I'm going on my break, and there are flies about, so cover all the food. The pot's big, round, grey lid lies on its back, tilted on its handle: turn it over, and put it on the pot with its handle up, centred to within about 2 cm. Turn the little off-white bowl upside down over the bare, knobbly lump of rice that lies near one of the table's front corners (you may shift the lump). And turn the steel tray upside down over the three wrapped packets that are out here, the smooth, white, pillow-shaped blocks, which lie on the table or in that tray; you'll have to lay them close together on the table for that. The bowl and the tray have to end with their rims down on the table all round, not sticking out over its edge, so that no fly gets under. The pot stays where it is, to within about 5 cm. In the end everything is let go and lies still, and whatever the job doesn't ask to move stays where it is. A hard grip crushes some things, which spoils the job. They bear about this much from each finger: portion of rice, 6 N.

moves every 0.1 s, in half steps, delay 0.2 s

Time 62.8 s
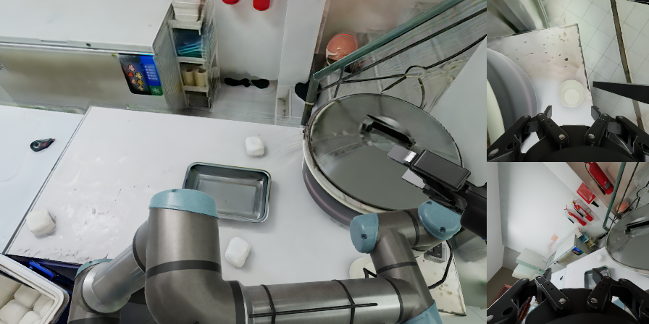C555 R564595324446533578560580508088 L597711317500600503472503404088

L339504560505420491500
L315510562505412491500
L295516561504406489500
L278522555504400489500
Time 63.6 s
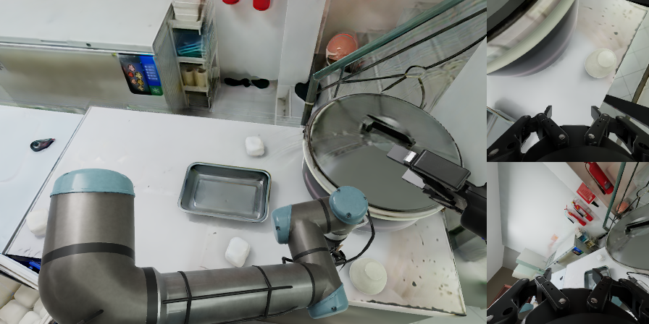C555 R564595324446533578560580508088 L554715330503600508542506410088

L266548515504408485500
L281548508502414488500
L300546501502424488500
L328542497502434490500
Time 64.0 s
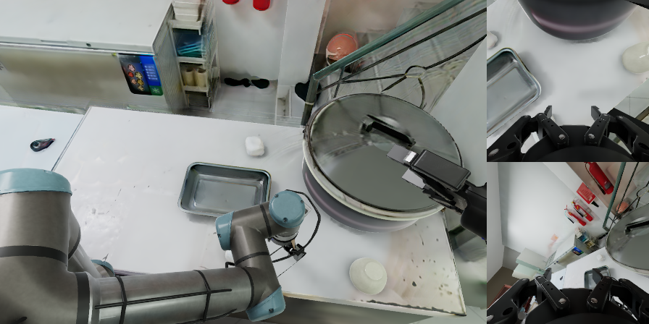C555 R564595324446533578560580508088 L525720333505599511575504434088

L360534497503448491500
L398526497503462493500
L435516498501476496500
L464508499501486496500
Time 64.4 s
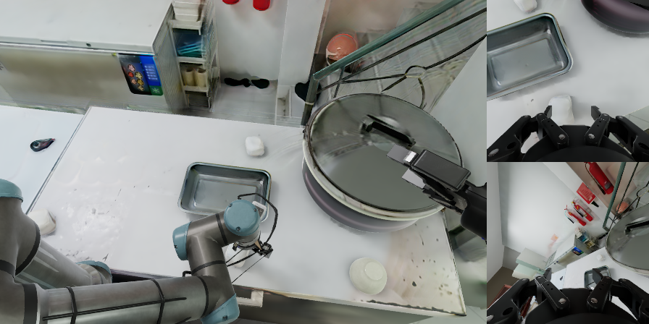C555 R564595324446533578560580508088 L505725333505599514589501455088

L482502501500492498500
L492498501
L496498501
hold
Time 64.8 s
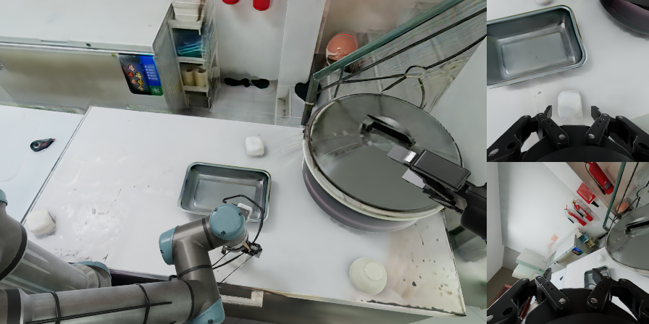C555 R564595324446533578560580508088 L501727332506599514592501461088

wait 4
L502512500500498500500
L500524500500496500500
L500536500500492500500
L500544500500490500500
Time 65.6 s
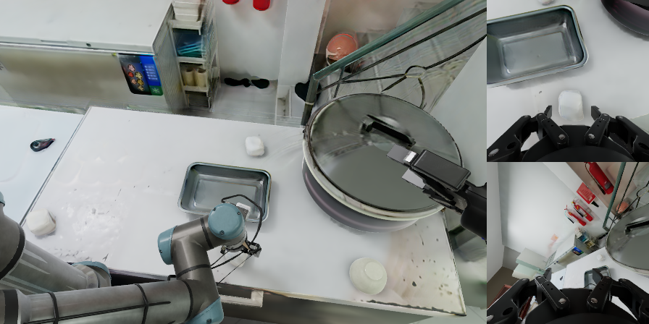C555 R564595324446533578560580508088 L501727332506599514592500462088

L500538500502492500500
L500540500502490500500
L500540500502490500500
L500544500500490500500
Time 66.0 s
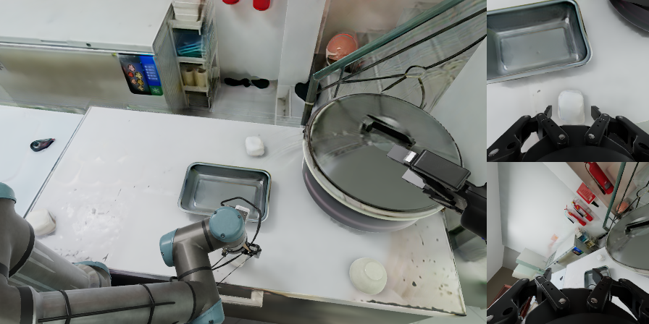C555 R564595324446533578560580508088 L500731332505599514594500465088

L500548500500490500500
L500540500500492500500
L500528500500494500460
L500518500500496500460
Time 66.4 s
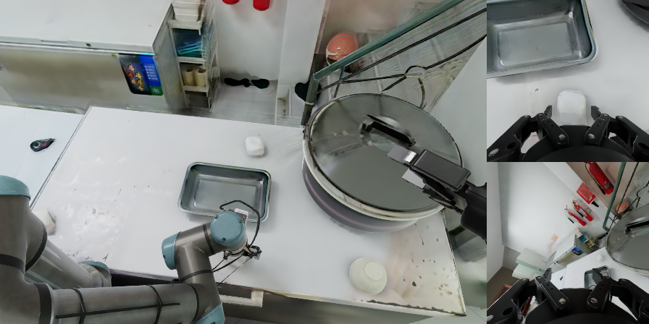C555 R564595324446533578560580508088 L500737332505599515595500469088

L502510500500498500460
L502506500
L502504500500500500460
L500502500500500500460
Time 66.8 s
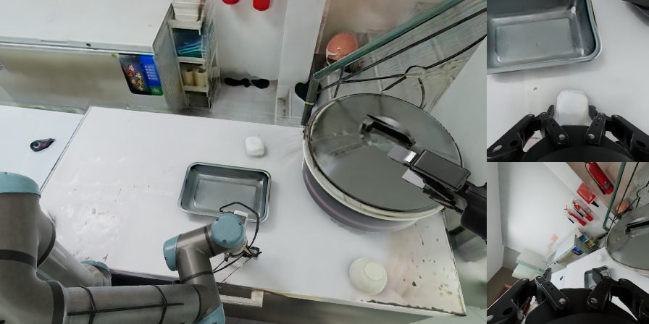C555 R564595324446533578560580508088 L500738332505599515596500471064

L500500500500500500460
hold
hold
L500500500500500500514
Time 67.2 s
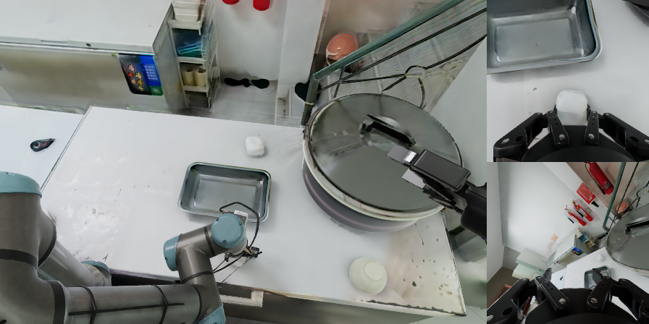C555 R564595324446533578560580508088 L500738333505599515596500471059

hold
hold
hold
hold
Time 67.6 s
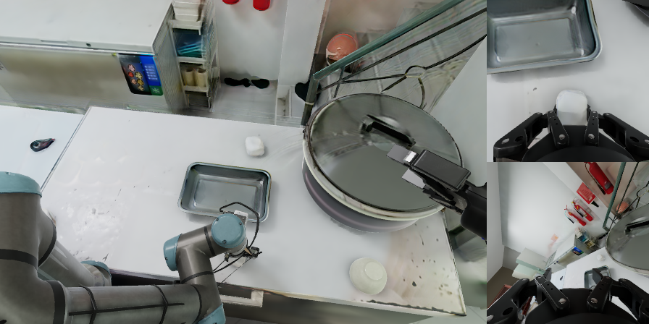C555 R564595324446533578560580508088 L500738333505599515596500471059

L500500500500500500487
L500500500500500500486
L500500500500500500486
L500500500500500500460
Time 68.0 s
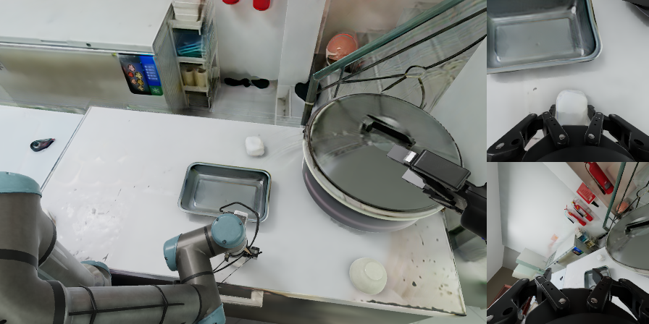C555 R564595324446533578560580508088 L500738332505599515596500471073

L500498500500500500460
L500498500500500500460
L500496500500500500460
L500496500500500500460
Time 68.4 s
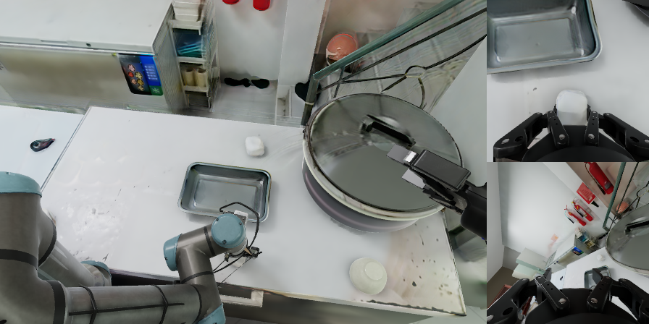C555 R564595324446533578560580508088 L500738333505599515596500471059

L500494500
L500452500
L502410500
L502372528
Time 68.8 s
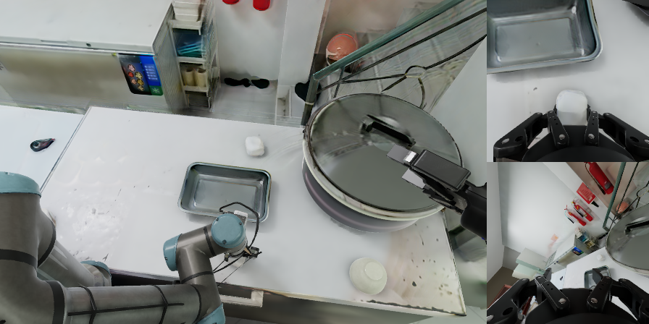C555 R564595324446533578560580508088 L500738332504599515596500471059

L502348554
L500336581
L500372569
L500368579
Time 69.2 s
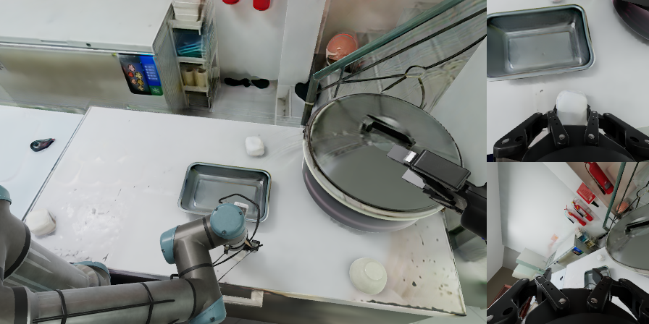C555 R564595324446533578560580508088 L501723336504599515596500471059

L498366583
L500352595
L499380577
L498372581
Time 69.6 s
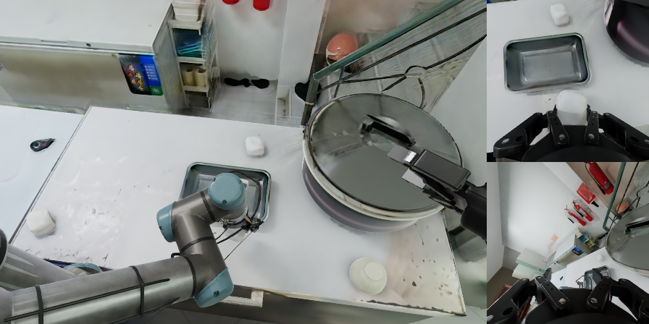C555 R564595324446533578560580508088 L501707346504599515596500471059

L498366585
L498394569
L499424549
L498456529
